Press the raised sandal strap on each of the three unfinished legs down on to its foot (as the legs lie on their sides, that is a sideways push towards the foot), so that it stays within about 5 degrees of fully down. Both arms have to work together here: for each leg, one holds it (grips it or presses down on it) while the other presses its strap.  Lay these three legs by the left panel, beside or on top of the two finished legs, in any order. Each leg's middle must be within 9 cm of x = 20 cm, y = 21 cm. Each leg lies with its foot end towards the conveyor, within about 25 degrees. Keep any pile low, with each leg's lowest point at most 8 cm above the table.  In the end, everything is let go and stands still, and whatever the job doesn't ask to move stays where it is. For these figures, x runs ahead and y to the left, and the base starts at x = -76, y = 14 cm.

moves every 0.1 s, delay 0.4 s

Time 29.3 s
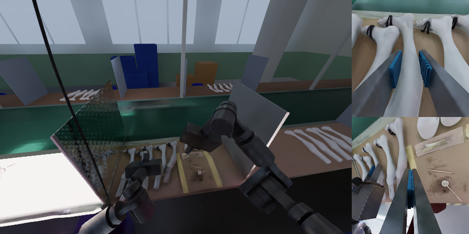C534 R514617346469592524593534490000e575589299 L466642353497563578599494509028e424628264 E500534

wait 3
L500494500
L500488500
L500485500
L501487500e508497502
L502488500
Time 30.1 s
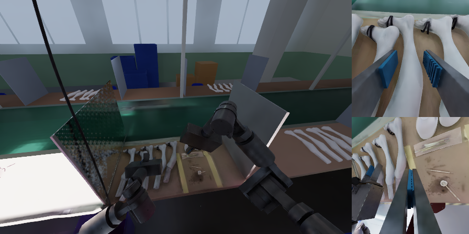C534 R515617346469592524594534490000e575589299 L466641353497563578599494509040e424628264 E500534

L503487500
L502486500
L502488500
L507492500499501500500
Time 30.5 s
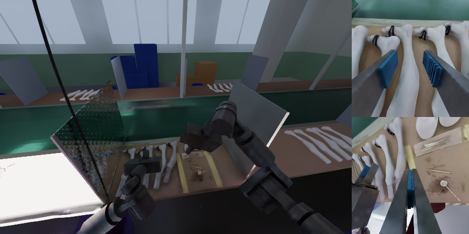C534 R515617346469592524594534490000e575589299 L466636353497563578599494509040e427627266 E500534

L511495500499502501500
L513498500499502502500e504493510
L513499500e504493510
L507499501
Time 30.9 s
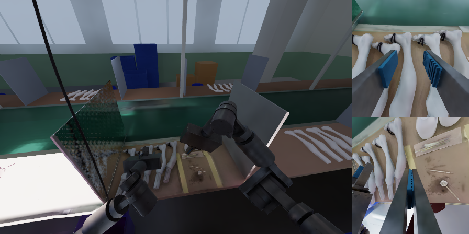C534 R515617346469592524594534490000e575589299 L467631353497563578599493509040e429625268 E500534

L506500500499501501500
L509500500
L509500500499501501500
L508500500
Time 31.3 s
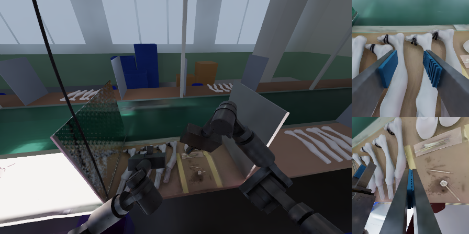C534 R515617346469592524594534490000e575589299 L472630353497564577600495507040e432622271 E500534

L508500500499501501500
L507499500e500495508
L506499500e499495508
L505500500500501501500
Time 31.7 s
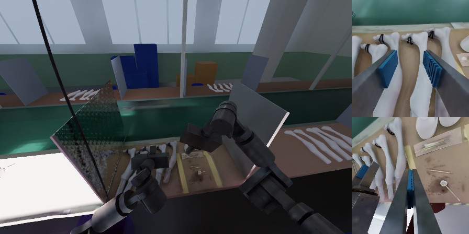C534 R515617346469592524594534490000e575589299 L475630353497565576600497506040e434621272 E500534

L505500500
L505500500
L505500500500501501500
L504500500
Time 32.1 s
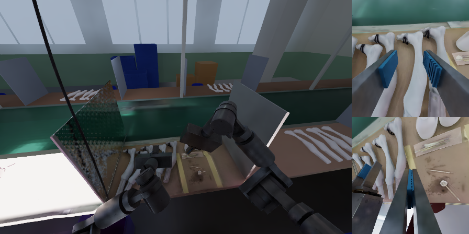C534 R515617346469592524594534490000e575589299 L478630353498566576600498505040e435619274 E500534

L504500500
L503500500
L503500500499500501500
L503499500e500496506
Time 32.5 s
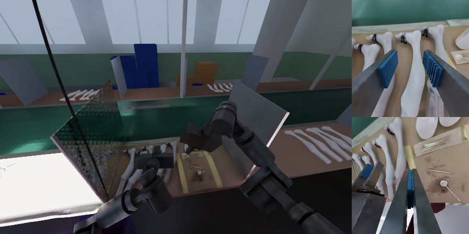C534 R515617346469592524594534490000e575589299 L479630353497566575600499504040e436619274 E500534

L504499500e499496506
L504500500
L504500500500501500500
L504500500
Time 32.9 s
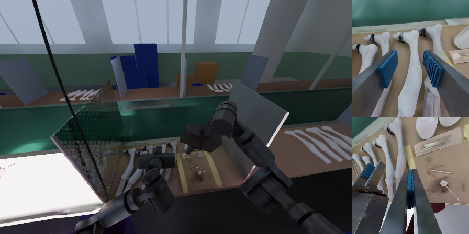C534 R515617346469592524594534490000e575589299 L481630353497566575600500504040e437618274 E500534

L504500500499501501500
L502500500
hold
hold
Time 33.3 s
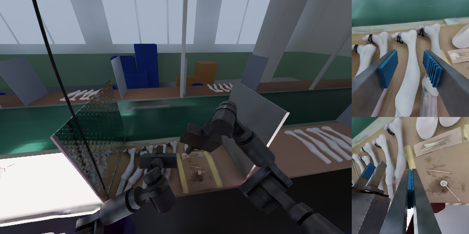C534 R515617346469592524594534490000e575589299 L482630353497566575600501504040e437617276 E500534

hold
L500505503
L500509506
L501511506
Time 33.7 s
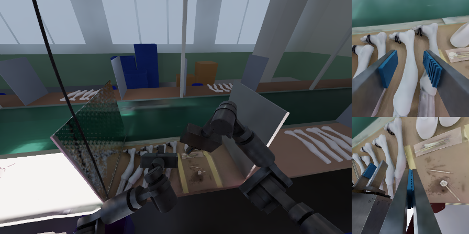C534 R515617346469592524594534490000e575589299 L483630353497567574600501502040e438616276 E500534

L500512506
L500511505
L500512504500500499500
L500511502
L499511500
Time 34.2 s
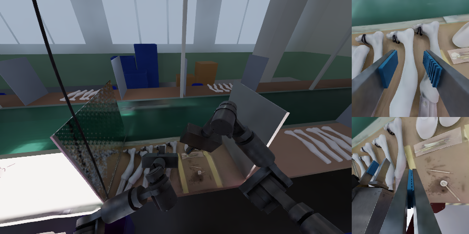C534 R515617346469592524594534490000e575589299 L484633355498566575600501502040e437617276 E500534

L499512500
L500512500
L500507500
hold
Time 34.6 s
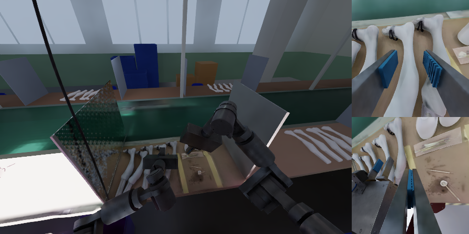C534 R515617346469592524594534490000e575589299 L484638357498567575600501502040e435618275 E500534

L500500500501500500460
L500500500501500500460
L500500500500500500478
L500500500500500500478
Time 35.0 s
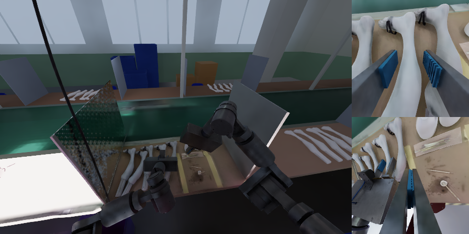C534 R515617346469592524594534490000e575589299 L484642357498567574600501502040e434619274 E500534

L500500500500500500478
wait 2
R495500501499500502500
R489500502499501505500
R490500502499501505500 L500494500
R492500501499501503500 L500488500
R492500501499501503500 L500486500
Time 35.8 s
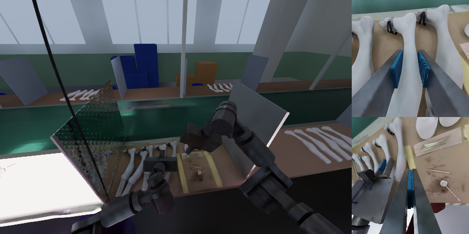C534 R514617346469592524593534490000e575589299 L484642357498566575600500502022e434619274 E500534

R493501501 L500487500e506497500
R494501501499500502500 L500488499
R493500501499500503500e503498502 L500487498
R493500501499501503500e504498502 L500486498
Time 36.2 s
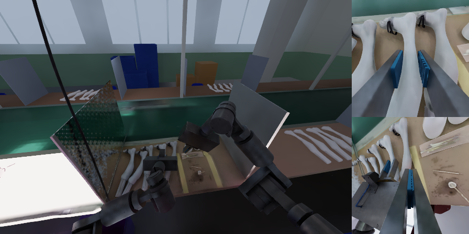C534 R511616347464590524591539488000e574589298 L484639357498567575600501502022e435619275 E500534

R494500501 L500487498
R491500502499501503500 L500491493500504501490
R488500502499501505500 L500494489500507502490
R487500502499501506500 L500497488500506502490
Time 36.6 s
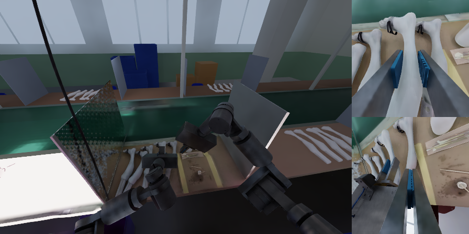C534 R507617347460589522589543487000e574589298 L484634356498567575600501502022e437617275 E500534

R487501502498501506500 L500499488499506502490
R487501502498501505500 L500500487499506502490
R487500502498501505500 L500500487500506501490
R486500502498501505500 L500500487500506501490
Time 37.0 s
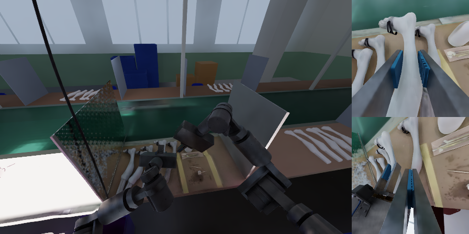C534 R504617349456587522587548485000e574589298 L484629353502566575600502496022e436617276 E500534

R487501502499501505500 L499500487500505502490
R487500502499501505500e504500501 L499500493500503501490
R487501502498501506500e504499501
R487501502498501505500 Le505502495
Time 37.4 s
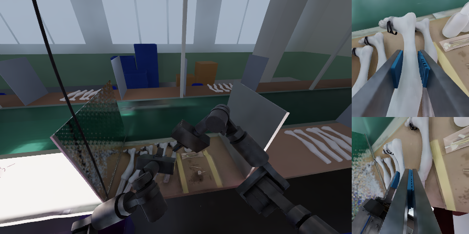C534 R498617350450584520582554482000e573590297 L484629348507567574599504487022e433619275 E500534

R487500503499501505500 Le506502494
R486500502499501506500
R487500502498501505500
R487500502498501505500
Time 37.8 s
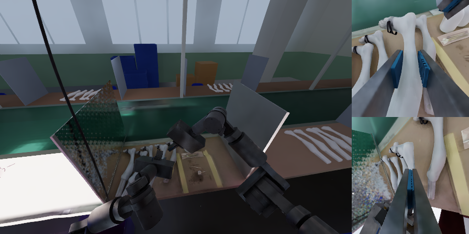C534 R492617351443580519577560480000e573590297 L483629345509567574598506483022e432620274 E500534

R487500503499501505500e502500501
R487501503499501506500e503500501
R488503502498501505500
R493502501499501503500
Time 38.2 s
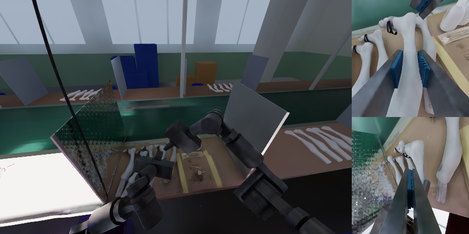C534 R486617352437576519572565477000e571591296 L483630345509567573598506483022e433621273 E500534

R494503502
R492504502499500502500
R493503501 Le504501496
R494504501e503498502 Le504501496
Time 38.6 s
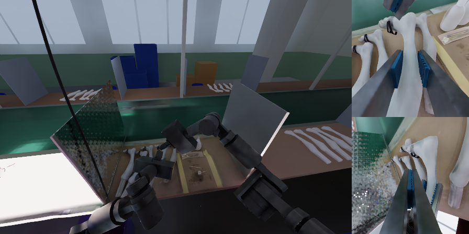C534 R481618353432571518567570475000e571592296 L483630345509567573598506483022e433621272 E500534

R495504501e503497502
R496504502
R495504501
R496503500
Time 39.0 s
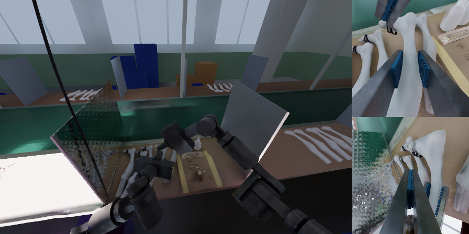C534 R478620353430570517565571474000e570592296 L483630345509567573598506483022e433621272 E500534

R497503500
R497503501
R497503501
R497503500e505499502
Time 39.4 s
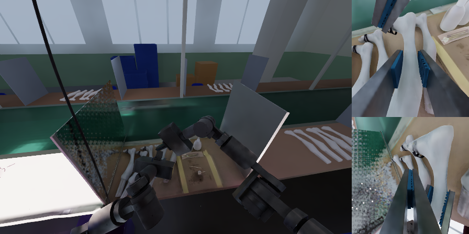C534 R477621354431570517565571474000e569591296 L483630345509567573598506483022e433621271 E500534

R497503500e505498502
R500502501
R499502500
R498503501
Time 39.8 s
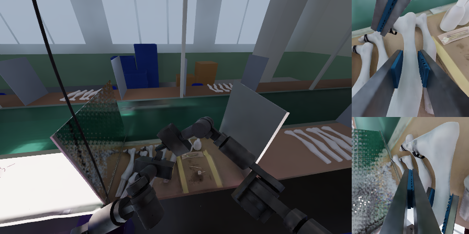C534 R475623354430570517565571474000e569591296 L483630345509567573598506483022e433622271 E500534

R497503501
R497503500
R498503500
R498503500
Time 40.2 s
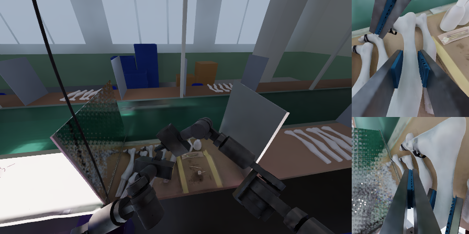C534 R475624354430570518565571474000e569590296 L483630345509567573598506483022e433622271 E500534

R498503500
Re504499502
Re505499502
hold
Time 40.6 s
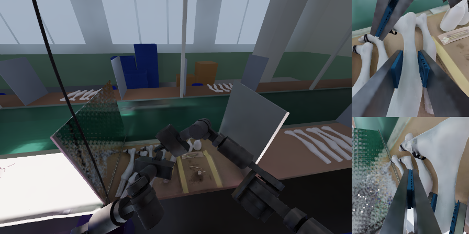C534 R474625355431570518565571474000e568590296 L483630345509567573598506483022e433622271 E500534

hold
hold
hold
hold
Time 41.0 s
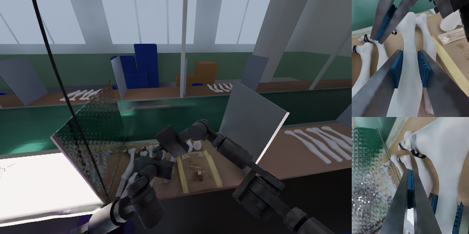C534 R473626354431570517565571474000e568589296 L483630345509567573598506483022e433622271 E500534

R498504501
R495508502
R495509502501501500500
R495509502
R499507505
R502502508
R503500508
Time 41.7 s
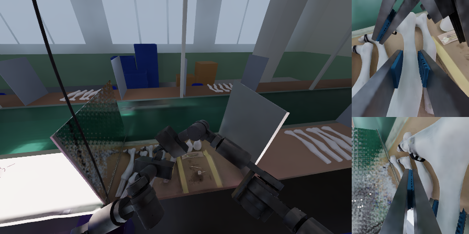C534 R472628356431570518565571474000e567589296 L483630345509567573598506483022e433622271 E500534

R504497508
R504497507
R503498506
R503498506
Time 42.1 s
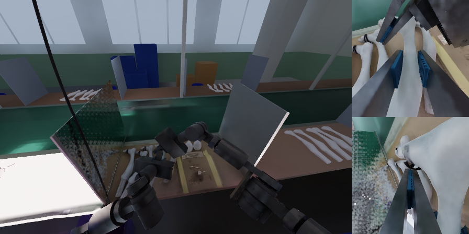C534 R472630358431570519565571474000e566589296 L483630345509567573598506483022e433622271 E500534

R503498506
R503499504
R501500502
R498500496
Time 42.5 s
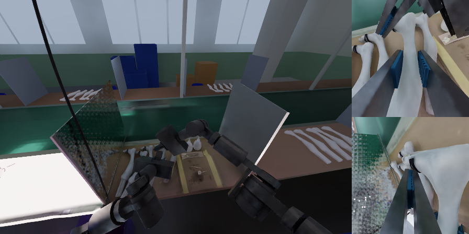C534 R472629360430569518564572474000e564587296 L483630345509567573598506483022e433622271 E500534

R495499491
R496499493
R499491493
R502482491
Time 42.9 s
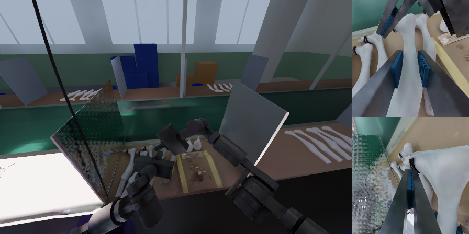C534 R473628360430569518564572474000e563588295 L483629345509567574598506482022e433622271 E500534

R507474491e517496508
R510468491e517493509
R509469492
R509473494
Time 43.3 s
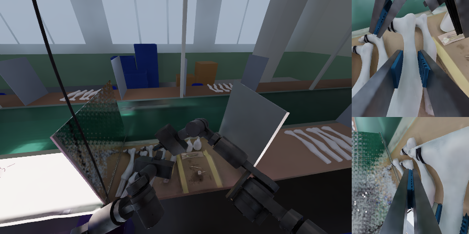C534 R472625357430569519564572474000e564589295 L483630345509567574598506483022e433622271 E500534

R504485496
R500497499
hold
hold
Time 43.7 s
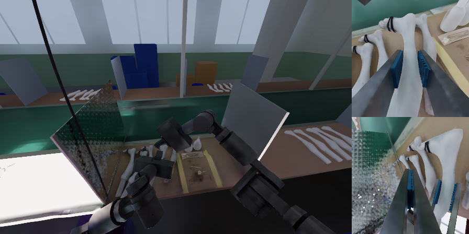C534 R476614354431569519565572474000e567588297 L483630345509567574598506483022e433622271 E500534

hold
R506501499501499499500 L495501502500498501490
R512501499501499497500 L490501504500497501490
R515502500501499496500 L487501504500497500490
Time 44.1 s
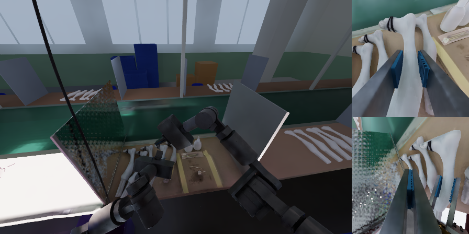C534 R477610353430569519565572474000e566588296 L483630345509567574598506483022e433622271 E500534

R514502500501499496500 L487501504500497500490
R514502499501500497500 L487501504500496500490
R513502499501500497500 L488501504500496500490
R513502499501499496500e510497504 L487501504500497500490
R514502499501499496500e510497504 L487501505501497500490
